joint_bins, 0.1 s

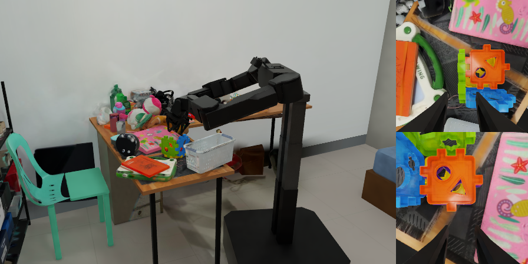R joints -48 51 61 -90 -64 16 58, 467 -234 102, 27 35 -90, 77 -64 -1, 34. L joints 73 -7 -87 81 73 34 -65, 515 -84 171, 32 -25 -91, -64 -77 -2, 36. Camera 573 1720 809, -10 -93 -34, -99 11 0

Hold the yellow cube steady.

128 128 128 128 128 128 128 88 128 128 128 128 129 128 128 96
